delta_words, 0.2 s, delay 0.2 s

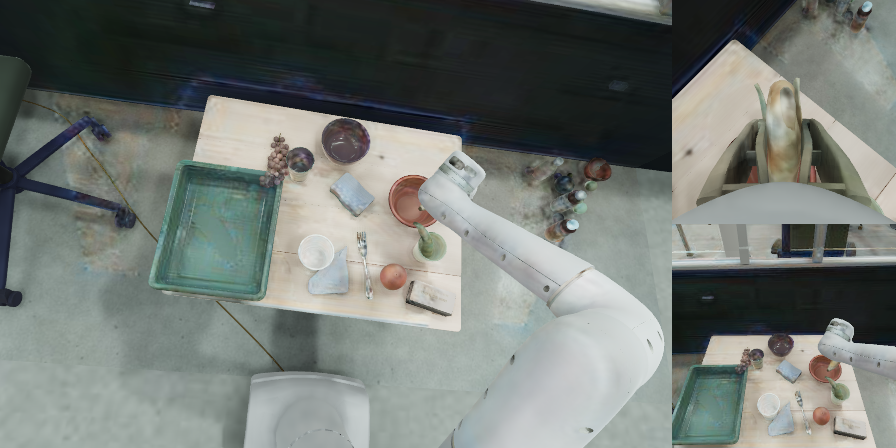R 422 889 377, 42 84 36, 58 6 -81, 33. Camera 1054, 12 95 28, 99 -13 0

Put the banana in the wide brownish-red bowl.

R left 4 down 69 near 1 tipnear 1 ccw 1 close 33
